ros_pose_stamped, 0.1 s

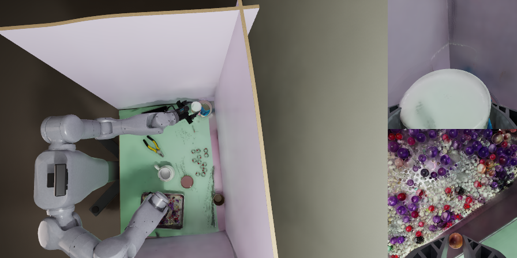R 331 -170 106, -8 -9 -99, -75 66 1, 9. L 552 338 127, 74 41 -53, 49 -87 1, 57. Camera 536 47 1418, 0 13 -99, 100 -5 -1
right_pose: {position: {x: 0.3307, y: -0.1698, z: 0.1061}, orientation: {x: 0.414, y: -0.908, z: 0.022, w: 0.057}}
right_gripper: {position: 0.0092}
left_pose: {position: {x: 0.5517, y: 0.3384, z: 0.1271}, orientation: {x: -0.844, y: -0.223, z: -0.472, w: 0.120}}
left_gripper: {position: 0.0566}

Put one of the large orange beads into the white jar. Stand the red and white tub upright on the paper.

right_pose: {position: {x: 0.3414, y: -0.1147, z: 0.1394}, orientation: {x: 0.422, y: -0.906, z: 0.011, w: 0.031}}
right_gripper: {position: 0.0000}
left_pose: {position: {x: 0.5107, y: 0.3332, z: 0.1204}, orientation: {x: -0.846, y: -0.204, z: -0.479, w: 0.112}}
left_gripper: {position: 0.0164}
